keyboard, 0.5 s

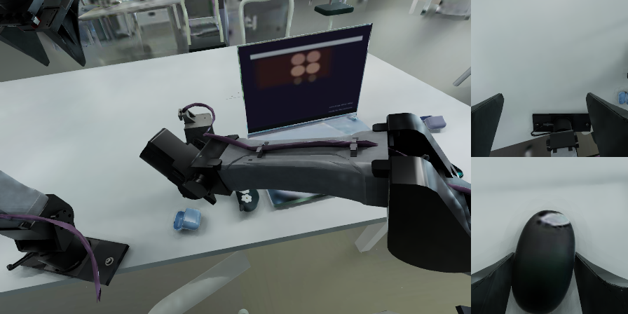R -104 401 363, -5 49 87, 100 -2 7, 61. L -359 121 432, 8 90 43, 98 1 -21, 87. Camera 420, -7 71 70, 100 9 0

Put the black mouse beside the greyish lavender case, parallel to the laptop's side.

R> d27 r68 s4 k2 x41
